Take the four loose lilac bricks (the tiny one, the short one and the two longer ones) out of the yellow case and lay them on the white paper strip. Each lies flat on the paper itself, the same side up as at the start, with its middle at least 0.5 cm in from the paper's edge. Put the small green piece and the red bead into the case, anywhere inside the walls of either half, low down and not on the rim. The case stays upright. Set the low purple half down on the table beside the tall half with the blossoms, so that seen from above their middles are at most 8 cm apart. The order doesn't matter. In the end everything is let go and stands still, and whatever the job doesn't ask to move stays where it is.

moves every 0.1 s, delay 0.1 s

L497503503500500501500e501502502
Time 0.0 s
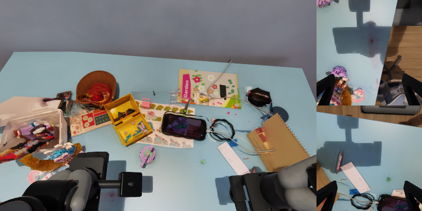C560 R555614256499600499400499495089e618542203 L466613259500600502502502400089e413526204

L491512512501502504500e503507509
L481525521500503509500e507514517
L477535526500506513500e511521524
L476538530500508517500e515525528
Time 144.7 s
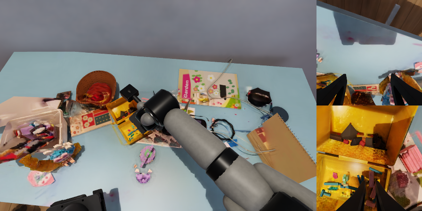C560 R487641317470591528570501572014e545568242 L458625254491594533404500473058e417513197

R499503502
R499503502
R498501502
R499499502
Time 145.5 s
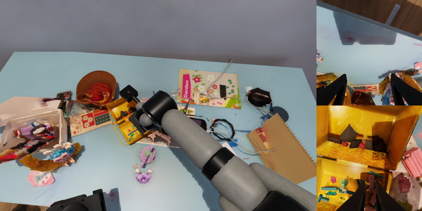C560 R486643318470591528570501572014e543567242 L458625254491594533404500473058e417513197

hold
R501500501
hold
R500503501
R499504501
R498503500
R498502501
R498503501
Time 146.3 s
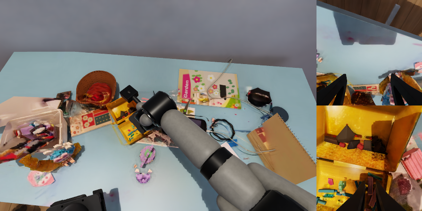C560 R486644319470591528570501572014e542566242 L458625254491594533404500473058e417513197

R499504501
R498503501
R498502501
R498500500
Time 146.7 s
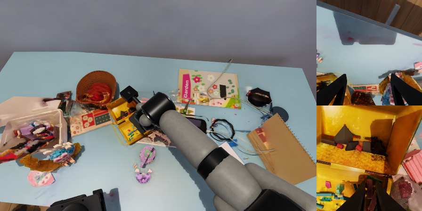C560 R486646319470591528570501572014e540565242 L458625254491594533404500473058e417513197

hold
R500500500500500499492
R500501500500500499492
hold
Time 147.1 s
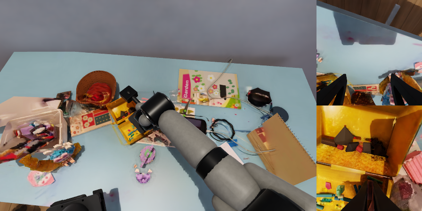C560 R485646319471591528570500572006e540565242 L458625254491594533404500473058e417513197

hold
hold
hold
R501500500500500500506
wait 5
R501497499
R501493499
R502490498
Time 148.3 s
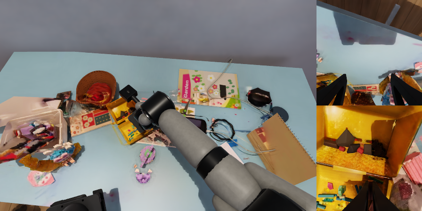C560 R485644319470591528570501572005e541565242 L458625254491594533404500473058e417513197

R504488497
R505487496
R506488496
R506489496
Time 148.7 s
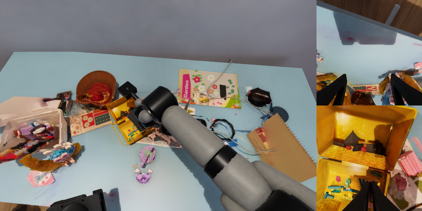C560 R485638318470591528570501572005e545566242 L458625254491594533404500473058e417513197

R504495497
R502500498
R502502498
R502502499
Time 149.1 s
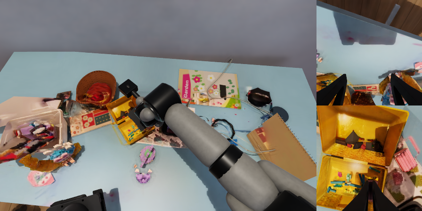C560 R486636318470591528570501572005e547567242 L458625254491594533404500473058e417513197

R501502499
R501502499
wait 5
R501499500501499500500e503499500
R504496503503497499500e508497501
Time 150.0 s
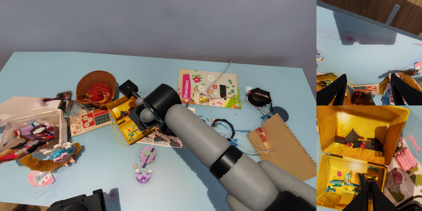C560 R487637317470591528570500572005e548567242 L458625254491594533404500473058e417513197

R508492507507495499500e516493502
R511488509510492499500e524488503
R519489506510490498500e531483503
R529493502509490497500e537478501
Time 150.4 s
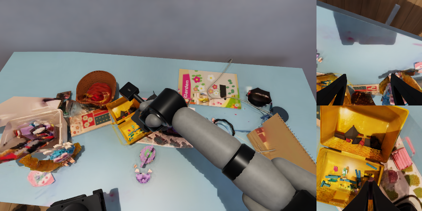C560 R489635318469589533562493578005e555564242 L458625254491594533404500473058e417513197

R539496495508491497500e542473499
R548500486505493497500e546468495
R560504479501496497500e547463491
R571505472499499498500e547459486
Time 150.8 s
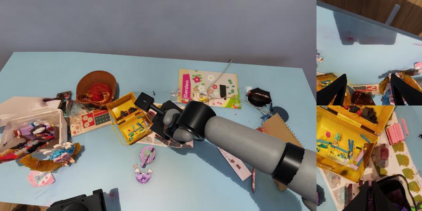C560 R504636311467588535551486585005e571554241 L458625254491594533404500473058e417513197

R580503466497504499500e547456480
R584500462495509499500e544455475
R583495461495513501500e539456471
R577491460496516502500e534459467
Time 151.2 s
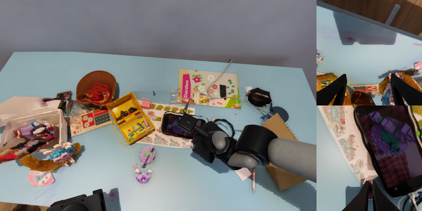C560 R535640294470591530556491582005e589537233 L458625254491594533404500473058e417513197

R571489462497518503500e528463466
R559488466498518504500e522469468
R546488471499517503500e517475471
R531489480500513502500e512482478
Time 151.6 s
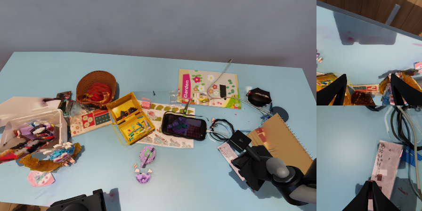C560 R563638278475592531575498566005e600524221 L458625254491594533404500473058e417513197

R517492489500508502500e506489486
R505494498501503502500e502495494
R498496501
R497498501
